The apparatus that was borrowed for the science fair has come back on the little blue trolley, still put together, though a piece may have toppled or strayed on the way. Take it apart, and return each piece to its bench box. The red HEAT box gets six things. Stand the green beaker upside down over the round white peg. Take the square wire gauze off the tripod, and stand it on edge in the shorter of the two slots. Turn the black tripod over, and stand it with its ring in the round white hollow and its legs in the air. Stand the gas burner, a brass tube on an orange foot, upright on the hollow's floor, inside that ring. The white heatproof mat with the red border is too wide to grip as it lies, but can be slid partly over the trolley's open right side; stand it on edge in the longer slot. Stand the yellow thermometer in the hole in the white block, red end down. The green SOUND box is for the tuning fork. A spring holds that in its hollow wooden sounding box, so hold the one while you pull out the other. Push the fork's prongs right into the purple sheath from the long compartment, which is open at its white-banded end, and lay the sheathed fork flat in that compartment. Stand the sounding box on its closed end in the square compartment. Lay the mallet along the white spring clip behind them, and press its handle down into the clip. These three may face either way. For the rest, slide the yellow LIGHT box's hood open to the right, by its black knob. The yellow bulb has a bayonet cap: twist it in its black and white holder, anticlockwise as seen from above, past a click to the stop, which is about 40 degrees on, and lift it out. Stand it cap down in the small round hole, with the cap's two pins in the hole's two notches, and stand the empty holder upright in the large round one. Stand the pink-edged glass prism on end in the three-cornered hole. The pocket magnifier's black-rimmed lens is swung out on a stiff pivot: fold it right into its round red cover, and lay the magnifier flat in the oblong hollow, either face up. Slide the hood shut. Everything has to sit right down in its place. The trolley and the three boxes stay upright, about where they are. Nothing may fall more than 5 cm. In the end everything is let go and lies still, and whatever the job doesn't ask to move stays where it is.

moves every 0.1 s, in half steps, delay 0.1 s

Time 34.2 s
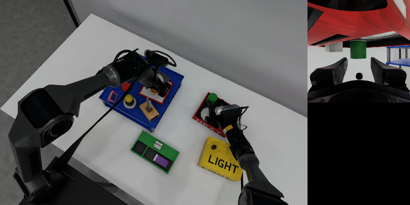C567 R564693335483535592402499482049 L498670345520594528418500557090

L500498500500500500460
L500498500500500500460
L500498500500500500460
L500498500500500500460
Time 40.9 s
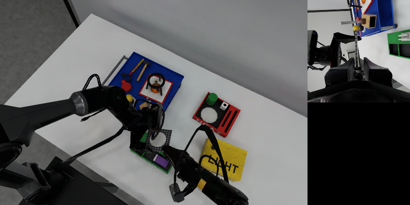C567 R508658279430530565515595473019 L498663289550582470524520595079

R497500515
R499496505505500497500
R499494498
R500496500
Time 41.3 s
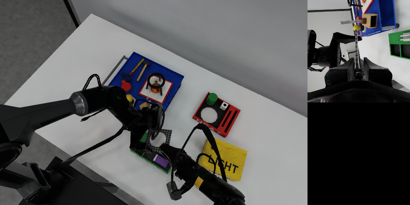C567 R507658280430529565515595473019 L498663289550582470524520595079

R503496501
R503494501
R503494501
R503494501
R503494501503500498482
R503496501503500498482
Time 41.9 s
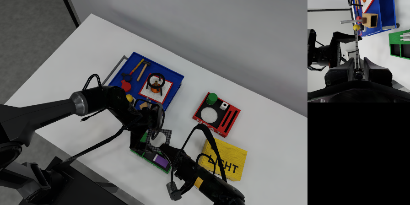C567 R507658280430529565515595474012 L498663289550582470524520595079

R501498502502500499495
hold
hold
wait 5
L500498500502500499514
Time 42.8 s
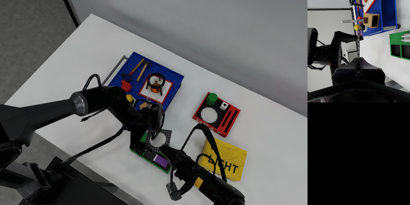C567 R507657280430529565516596475003 L498663289549582470524521595079

L500498500502500499512
L500498500500500500509
hold
hold
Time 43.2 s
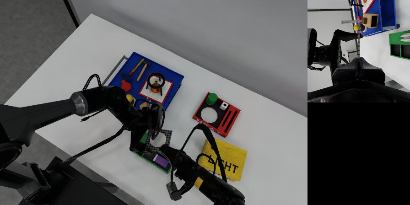C567 R507658280430529565516595474004 L499663289550582471523520595090

hold
L488474512502500499500
L476450523502498496500
L478448522
R506496506499506505498 L478438529508496493500
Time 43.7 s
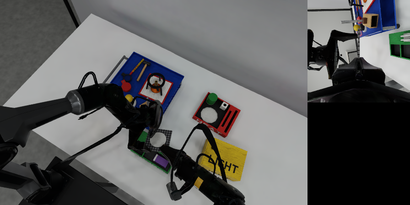C567 R507658280430529565516595474004 L497660291551581472523519596090

R512496509496514509498 L476434535512496488500
R516494512492518514498 L475426540515496486500
R521494513489524518498 L481426551519492482460
R525494515489528520498 L488428558520490479460
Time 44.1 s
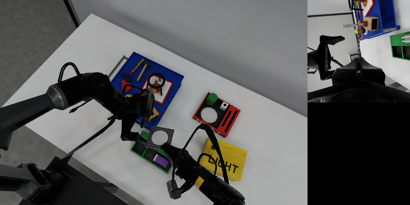C567 R508657282433527569510595472004 L494649297557579479520511597083

R527496514488528519498 L493436555520488479460
R531496517489528520498 L495446568520486479470
R532498516489528520498 L494456577518484480483
R531498514489526520498 L495462579519486482495
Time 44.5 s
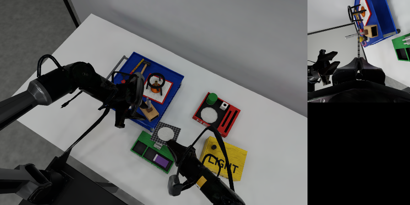C567 R513656284441525577496594466004 L492641306566575491515500599029

R532500516489526520498 L496480585515486486500
R534500515489528520498 L498498589512486488500
R534500515489528520498 L500512588508486493500
R537502516489528520498 L500528583504488495500
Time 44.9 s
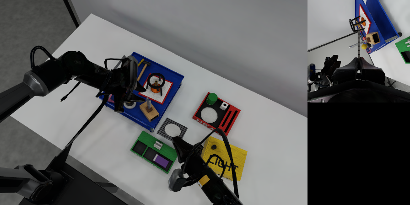C567 R517656287451523584481591463004 L490639319571570502507491599026

R537500516491526521498 L501540581501488497500
R537502516491526521498 L500548579499488498500
R537504516491526521498 L500556572497490502500
R539508515491526521498 L500562567495492503500
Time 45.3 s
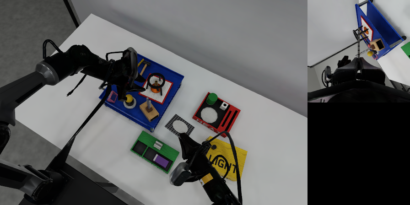C567 R523655290461522589466587464004 L490646332571570506500491600026

R540512516490528522498 L500566563495492503500
R528514509491520517498 L499544542496494500500
R528516509491520517498 L499548538496494500500
R532516511492520518498 L499556538494494501500
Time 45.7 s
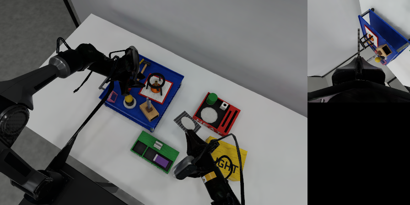C567 R528655293471521593453582467004 L489656340570572507496495600026

R536518514490524519498 L497568543493494504500
R546518519491530524498 L497568539493494504500
R555518523491536528498 L497564534493496504500
R562516527493538532498 L498538524
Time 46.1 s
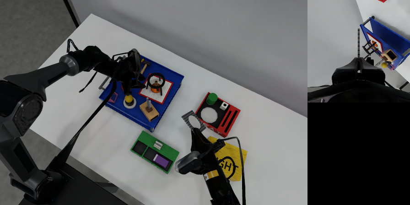C567 R534656295482522596441575471004 L489667345568574505494499600026

R563516528496538533498 L499518514
R563518528496538533498 L501502509
R563520528497540534498 L502498508
R562522527499540533498 L501498506
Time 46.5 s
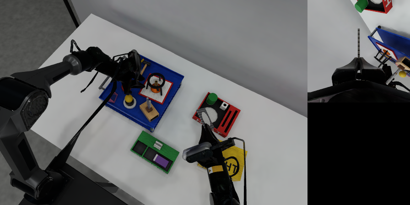C567 R543659299499523597424563484004 L488671347567574505493500600026

R562524527499538533498 L503500505
R561526525500538532498 L502502503
R558526524501538534498
R558528524503538533498
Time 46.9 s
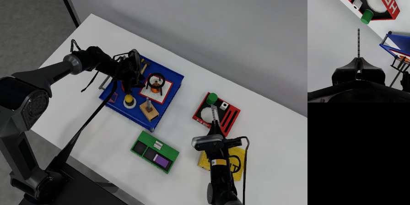C567 R553662303516525596413549502004 L488671348567574505493500600026

R555532523503538533498
R553534523504538535498
R552536521506538534498
R547540521506536534498
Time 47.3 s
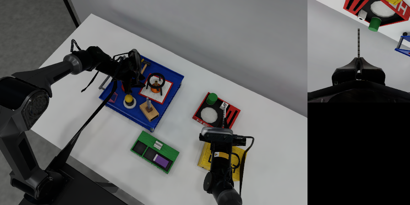C567 R561667307532527591408532523004 L488671348567574505493500600026

R547542521507536533498
R542544520507534533498
R535542517507530528498
R526538513507524524498
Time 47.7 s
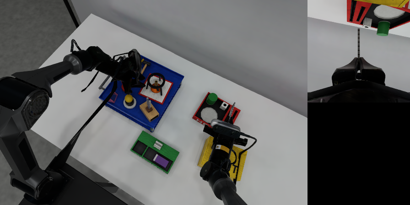C567 R569673311545530584411515543004 L488671348567574505493500600026

R518534511506518518498
R511528507503512512498
R508524507502508508498
R507520505502508508498
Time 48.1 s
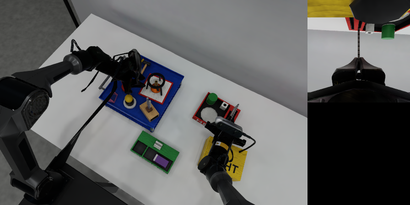C567 R572678312551532580415505552004 L488671348567574505493500600026

R506520506501506506498
R505520504501506506498
R505520504501506506498
R504514502502504503498
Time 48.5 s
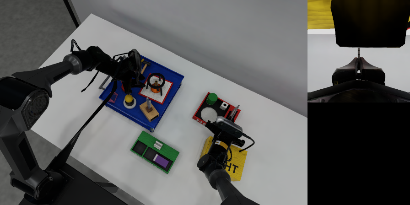C567 R573681313553534578417502555004 L488671348567574505493500600026

R502508503
R501504502
hold
hold
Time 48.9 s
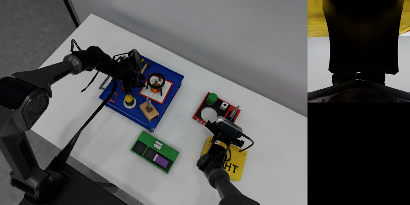C567 R573682313553534577417501556004 L488671348567574505493500600026

R500498507
R497494511
R498494508
R499498505
hold
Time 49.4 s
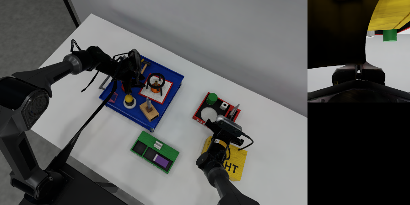C567 R573681314554533578418499557004 L488671348567574505493500600026

hold
hold
hold
R500508496
R499512491502500499498
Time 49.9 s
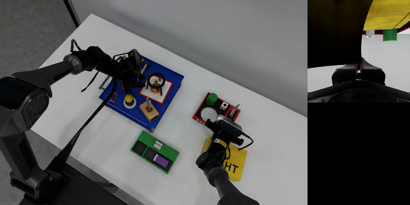C567 R573681314554533578418500557004 L488671348567574505493500600026

R499510491
R498510492
R497510495
R497508499
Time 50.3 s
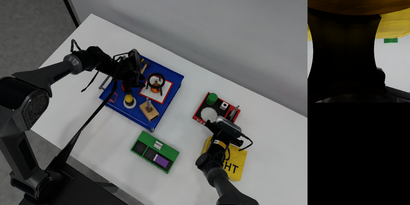C567 R573683314554533577418500557004 L488671348567574505493500600026

R498508501503500501498
R498504504
R499504505504498500498
R498508504
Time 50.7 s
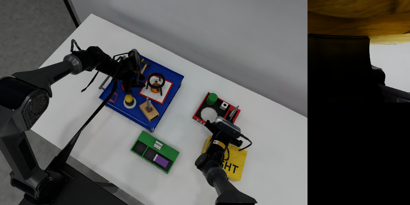C567 R573684314554532577418500558004 L488671348567574505493500600026

R498508504
R495500499
R492492493
R491490489
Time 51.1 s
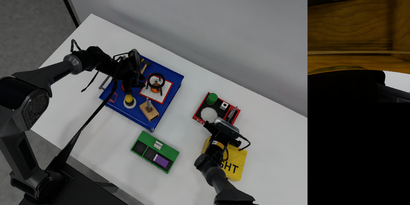C567 R573686314554533578418500557004 L488671348567574505493500600026

R499492491498500501498
R508488498498502504498
R510488501496502505498
R513490502494502506498
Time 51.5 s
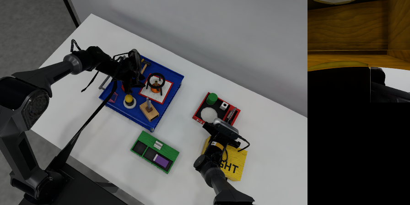C567 R572686313554534577418499557004 L488671348567574505493500600026

R511490503493500504498
R511490503493500504498
R509490504493500504498
R509492504494502506498
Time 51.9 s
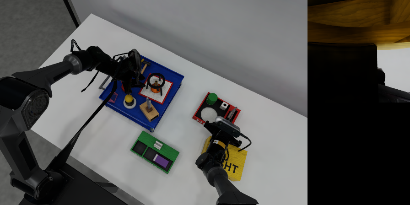C567 R572686313553539576418500557004 L488671348567574505493500600026

R510492506492502507498
R512492505492502507498
R512492505492500507498
R512492505492500507498
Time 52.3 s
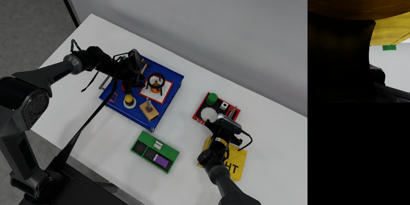C567 R573687314551544574418500557004 L488671348567574505493500600026

R512492505494502506498
R512492505494502506498
R512492505494502506498
R511496503495502503498
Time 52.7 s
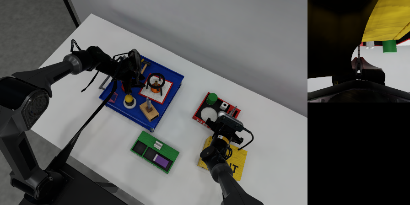C567 R574687315550549571418500557004 L488671348567574505493500600026

R510498501
R510502501
R510508501
R510510501
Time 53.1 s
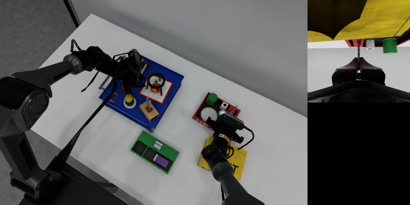C567 R574687316549551571418501557004 L488671348567574505493500600026

R512512500
R512512500
R506512499
R500508500500500500498
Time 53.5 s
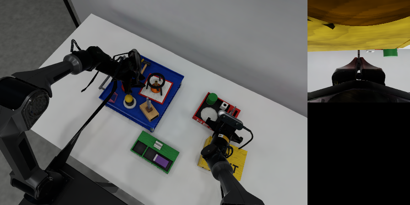C567 R574690316549551570418501557004 L488671348567574505493500600026

R496506500500498500498
R496506500
R497506499
R497506499
R497506499
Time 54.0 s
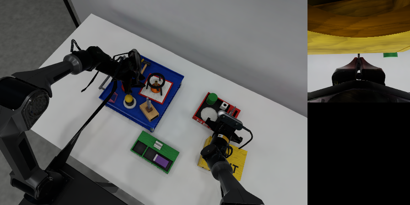C567 R574690316549551570418501557004 L488671348567574505492500600026

R497506499
R499506498
R499506498
R500500500
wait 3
R498500501500500500514 L519514496
R498500501500500500510 L535528493499502498500
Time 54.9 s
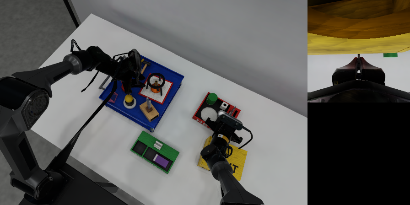C567 R574690316549551570418501557005 L488671348567574505492500600026

R500500500500500500505 L533524493
R491486489 L531522494
R484478481 L524516498
R481474476 L522514499
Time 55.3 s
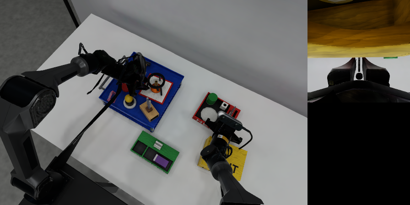C567 R573691315549552570418501557013 L492676347567574504493501600026

R484472477 L513508499502500499494
R491472480 L507502500502500499494
R496476481 L503500501
R498478480 L502500499
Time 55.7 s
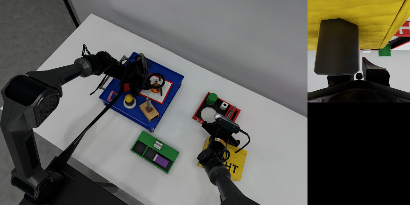C567 R569688312548552571416502555013 L494677348568573505492500600021

R499480482 L500500500
R499480482 L498500501498498501500
R503484489 L498500501498498501495
R506490494502502499500 L500500500500500500495
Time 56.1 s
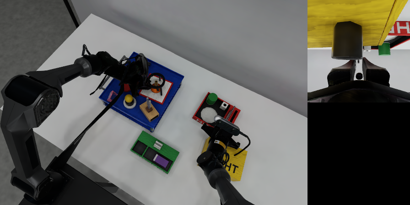C567 R569687310548552571417502555013 L494677348568573505492500600019

R508492498 L498500501500500500482
R505492497 L497500499500500500484
R505492497 L500500500500500500495
R505490497 L500500500500500500495
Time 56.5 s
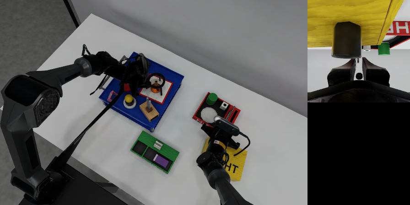C567 R568687310548552571417502555013 L494677348568573505492500600006

R505490497 L500500500500500500495
R505492497
R505492497
R503492498
R504494500
R504496500
hold
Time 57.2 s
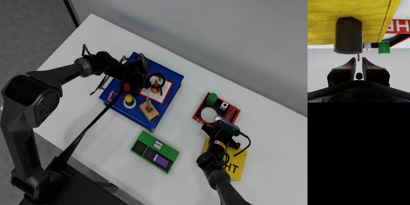C567 R569686310548552571417502555013 L494677348568573505492500600006

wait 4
R502508496498502513507 L502470492
R503514494497506523507 L504442486499502498495
R500516493497504523500 L505444485
R497516495496506525500 L508428474498502497495
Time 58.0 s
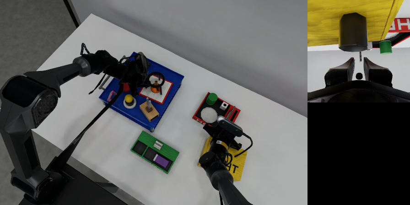C567 R570686309547554570418497557019 L494674348567574506491500600006

R496514493497506530500 L508418465494500494495
R497512495498508532500 L506416459494500494495
R496506498500508532500 L507414452493494488495
R496500500502510531500 L507416448491490484495
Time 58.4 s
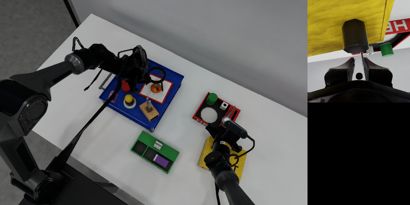C567 R570688307542562567422487561019 L494662345569572507489501599006

R497496502504510530500 L507418445492486482495
R498488504506512531500 L507418440488484479495
R500482504509514532500 L505420437486482476495
R501480506508514530500 L501428439486482476495
